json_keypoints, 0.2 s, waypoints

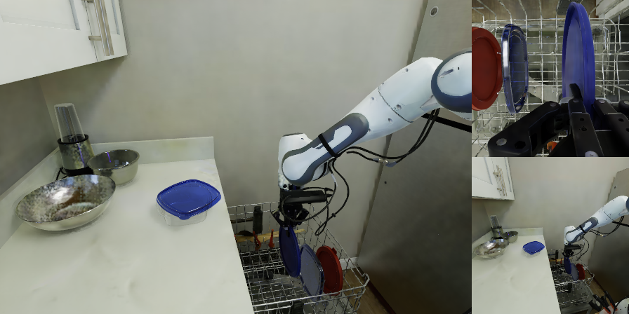R 527 153 -92, -20 4 -98, 11 99 2, 8. Camera -89 530 517, 87 -26 -42, -28 -96 0
{"arm": {"points": [551.3, 147.6, 25.0, 525.2, 138.8, -92.6, 528.2, 166.2, -92.2]}}

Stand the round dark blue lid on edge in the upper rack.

{"arm": {"points": [553.9, 149.4, 15.4, 527.0, 143.1, -101.8, 529.2, 163.0, -101.7]}}
